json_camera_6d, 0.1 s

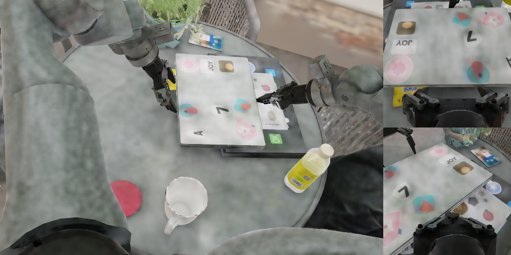R 187 -79 1083, -66 4 75, 58 -60 55, 0. L -43 -83 1047, 37 50 79, 7 83 -55, 101. Camera 857, 21 -55 -81
{"right": {"position": [0.187, -0.079, 1.083], "rotation": [-0.473, -0.800, -0.370, 0.583, -0.599, 0.549], "gripper": 0.000}, "left": {"position": [-0.043, -0.083, 1.047], "rotation": [0.928, -0.255, -0.271, 0.066, 0.829, -0.555], "gripper": 0.101}}

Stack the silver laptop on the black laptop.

{"right": {"position": [0.191, -0.091, 1.076], "rotation": [-0.456, -0.784, -0.421, 0.529, -0.619, 0.580], "gripper": 0.000}, "left": {"position": [0.028, -0.096, 1.049], "rotation": [0.903, -0.278, -0.327, 0.062, 0.838, -0.542], "gripper": 0.102}}
